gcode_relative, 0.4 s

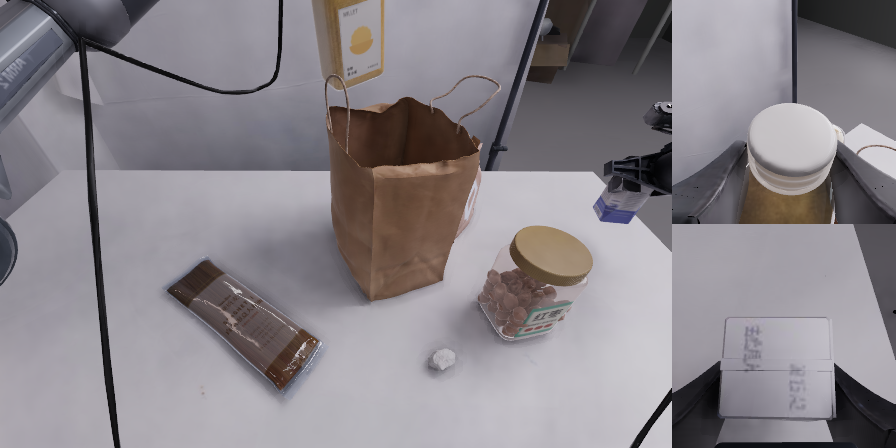R 471 -481 145, 61 -11 -79, -19 -98 -1, 50. L 490 7 444, 73 -65 -23, -67 -75 0, 41. Camera 10 0 479, 74 3 -67, 3 -100 -2

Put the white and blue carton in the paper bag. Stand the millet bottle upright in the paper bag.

T1 G91 G1 X0.0 Y0.0 Z0.0 A0.0 B0.0 C0.0 S8.1
T2 G91 G1 X-6.0 Y-25.1 Z-34.0 A2.9 B2.5 C-2.0 S0.0
